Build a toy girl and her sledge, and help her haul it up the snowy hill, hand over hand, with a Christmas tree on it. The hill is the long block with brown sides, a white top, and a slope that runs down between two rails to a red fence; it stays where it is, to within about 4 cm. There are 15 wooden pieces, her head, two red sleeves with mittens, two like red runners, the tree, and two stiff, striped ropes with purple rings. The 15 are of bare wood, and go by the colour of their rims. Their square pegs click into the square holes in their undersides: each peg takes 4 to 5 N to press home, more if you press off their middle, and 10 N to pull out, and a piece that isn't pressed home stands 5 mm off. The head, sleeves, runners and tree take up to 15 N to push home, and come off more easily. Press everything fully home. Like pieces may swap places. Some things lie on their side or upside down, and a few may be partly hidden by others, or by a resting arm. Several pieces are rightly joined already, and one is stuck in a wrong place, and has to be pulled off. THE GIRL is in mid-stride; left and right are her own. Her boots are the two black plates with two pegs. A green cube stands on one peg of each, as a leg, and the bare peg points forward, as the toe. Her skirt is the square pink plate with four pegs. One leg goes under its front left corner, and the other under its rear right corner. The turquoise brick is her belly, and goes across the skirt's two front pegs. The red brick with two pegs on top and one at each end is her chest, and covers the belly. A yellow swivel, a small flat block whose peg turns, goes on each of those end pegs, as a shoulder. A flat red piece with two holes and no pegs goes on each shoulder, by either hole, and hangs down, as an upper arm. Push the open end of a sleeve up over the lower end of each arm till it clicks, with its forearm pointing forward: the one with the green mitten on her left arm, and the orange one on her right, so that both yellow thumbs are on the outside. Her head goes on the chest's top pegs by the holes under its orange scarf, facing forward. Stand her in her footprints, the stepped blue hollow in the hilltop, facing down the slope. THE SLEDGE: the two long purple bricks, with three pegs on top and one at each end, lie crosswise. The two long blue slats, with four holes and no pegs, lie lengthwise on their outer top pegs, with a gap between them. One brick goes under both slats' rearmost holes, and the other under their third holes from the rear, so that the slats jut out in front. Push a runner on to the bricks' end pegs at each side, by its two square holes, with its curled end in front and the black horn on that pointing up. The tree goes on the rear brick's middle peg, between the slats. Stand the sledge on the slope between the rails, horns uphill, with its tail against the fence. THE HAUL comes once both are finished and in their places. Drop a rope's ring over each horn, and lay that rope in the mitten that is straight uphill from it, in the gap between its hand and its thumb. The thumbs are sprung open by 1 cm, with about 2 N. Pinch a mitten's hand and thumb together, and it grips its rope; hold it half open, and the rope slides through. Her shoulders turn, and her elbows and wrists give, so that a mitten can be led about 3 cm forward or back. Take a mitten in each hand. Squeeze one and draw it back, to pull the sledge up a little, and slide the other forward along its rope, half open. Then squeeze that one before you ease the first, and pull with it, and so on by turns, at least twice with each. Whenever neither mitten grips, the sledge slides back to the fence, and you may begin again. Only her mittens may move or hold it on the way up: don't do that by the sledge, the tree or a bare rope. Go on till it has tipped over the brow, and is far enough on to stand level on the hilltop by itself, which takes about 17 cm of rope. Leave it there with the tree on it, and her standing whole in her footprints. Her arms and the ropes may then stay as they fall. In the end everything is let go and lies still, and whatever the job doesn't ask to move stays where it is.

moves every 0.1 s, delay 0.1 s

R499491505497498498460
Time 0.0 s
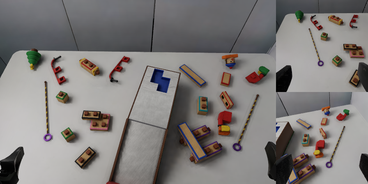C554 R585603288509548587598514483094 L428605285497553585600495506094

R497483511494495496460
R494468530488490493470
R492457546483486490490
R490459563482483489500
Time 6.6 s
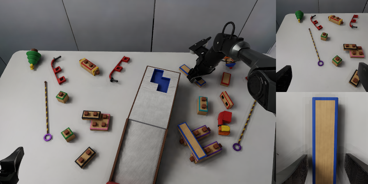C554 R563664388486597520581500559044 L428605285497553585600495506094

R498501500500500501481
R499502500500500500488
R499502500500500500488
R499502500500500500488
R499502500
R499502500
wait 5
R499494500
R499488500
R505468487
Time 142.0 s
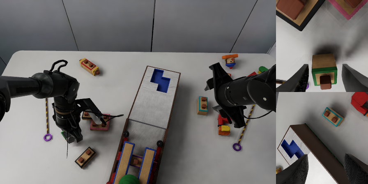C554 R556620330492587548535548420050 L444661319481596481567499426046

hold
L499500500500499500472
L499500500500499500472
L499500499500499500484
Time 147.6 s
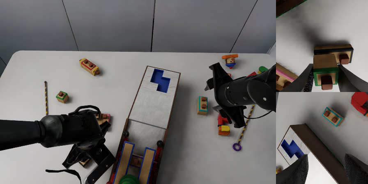C554 R556620330492587548535548420050 L464656304480597516439500421031

L495502498499501501490
L498501499
L498501499
L498500499
L498500499
L498501499
L498501499
L498500499
L498500499
L498501499
L498501499
L498500499
L498500499
L498501499
L498505498499500502490
L498510497499499503490
L497512496498499503490
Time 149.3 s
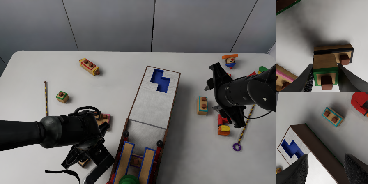C554 R556620330492587548535548420050 L464656304480597516439500421031

L496512495498499503490
L495511494497499503490
L493512492497499504490
L493513492496499503490
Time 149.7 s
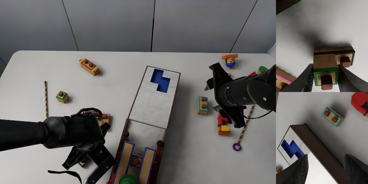C554 R556620330492587548535548420050 L464657304479596516439500421031

L493513492496499503490
L493513492496499503490
L494512493497499503490
L496507496498500502490
L498502499499500501490
L498500500500500501490
L498497500
L498498500
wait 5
L499499501500500500520
L500499501500500500520
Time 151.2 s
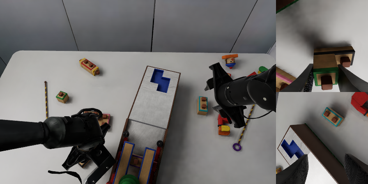C554 R556620330492587548535548420050 L463657304478596516439499421033

L501499501500500500514
L502499501
L502499501
L502499501
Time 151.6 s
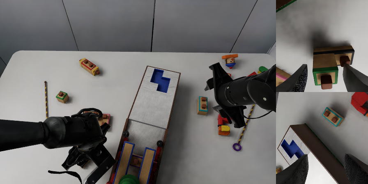C554 R556620330492587548535548420050 L463657304477596516439499421049

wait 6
L502494500
L503488499
L505476498501493498500
L506467497502486496500
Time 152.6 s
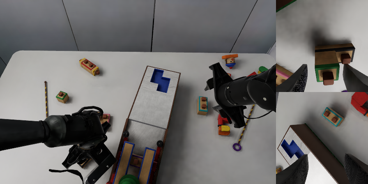C554 R556620330492587548535548420050 L464655305476596516439498420049

L506470500502474493500
L503477502502464492500
L501484505503456491500
L499486508503451490500
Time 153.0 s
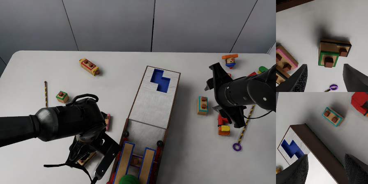C554 R556620330492587548535548420050 L465647305478597512463503407049

L499487510503447490500
L499488512503444490500
L498489512503443490500
L498491513502442491500
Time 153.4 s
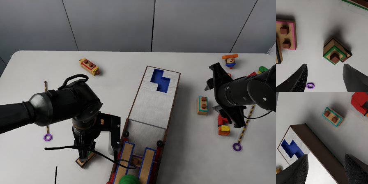C554 R556620330492587548535548420050 L465643309483598504520507402049

L497493513501442491500
L498494514500441491500
L497495515499441492500
L497496516499442492500
